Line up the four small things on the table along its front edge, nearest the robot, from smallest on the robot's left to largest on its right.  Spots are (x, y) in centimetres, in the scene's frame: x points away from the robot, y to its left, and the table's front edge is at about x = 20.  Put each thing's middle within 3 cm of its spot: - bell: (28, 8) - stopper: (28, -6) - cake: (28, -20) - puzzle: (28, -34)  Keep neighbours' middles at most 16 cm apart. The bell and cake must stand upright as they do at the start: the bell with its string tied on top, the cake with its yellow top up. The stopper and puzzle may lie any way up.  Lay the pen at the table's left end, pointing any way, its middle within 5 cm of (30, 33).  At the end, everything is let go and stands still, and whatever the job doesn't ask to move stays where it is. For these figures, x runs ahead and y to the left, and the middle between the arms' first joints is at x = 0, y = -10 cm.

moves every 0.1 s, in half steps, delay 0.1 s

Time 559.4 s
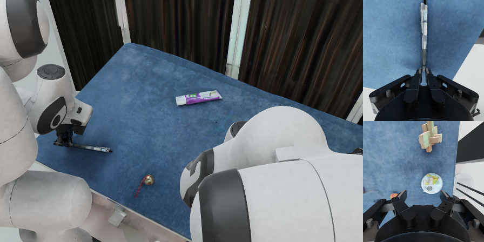C552 R535725353500600500450500413083e533576279 L407740410488599502482500402009e421582356

R503518570500522500474
R503516568500522500483
R507514564500520500492
R505514551500516500500
R501512542500514500500
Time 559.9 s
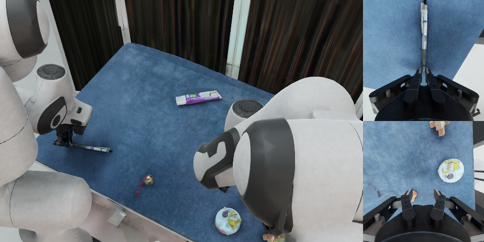C552 R537729370499600500434499425055e544580294 L407740410488599502482500402009e421582356

R500508527500510500500
R500506522499506498500
R502506521500506500500
R502506521500506500500
R500506518500506500500
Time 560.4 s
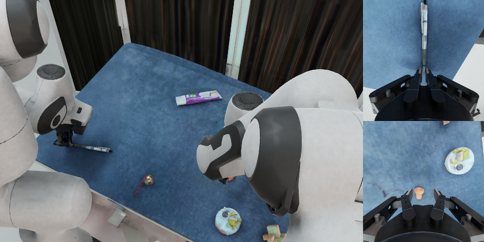C552 R538730377499600500428500431055e547583300 L407740410488599502482500402009e421582356

R499506516
R499506516500504500500
R502506517500506500500
R502506513
R497504508
